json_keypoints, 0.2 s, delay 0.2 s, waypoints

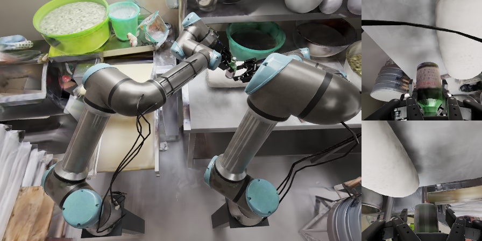R 611 -344 196, 28 79 -55, -94 34 0, 74. L 620 -319 234, -26 -70 -67, 94 -34 -1, 44. Camera -115 -24 943, 52 -2 -85, -6 -100 -1
{"right": {"points": [577.2, -438.0, 262.1, 655.3, -359.7, 196.1, 567.4, -327.7, 196.4]}, "left": {"points": [651.5, -234.9, 313.6, 650.5, -329.8, 233.5, 590.3, -307.9, 233.9]}}

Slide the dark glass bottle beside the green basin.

{"right": {"points": [584.2, -416.9, 262.2, 661.4, -338.5, 196.8, 577.6, -307.0, 196.8]}, "left": {"points": [650.9, -235.1, 314.8, 631.6, -322.9, 234.4, 609.0, -314.8, 234.5]}}
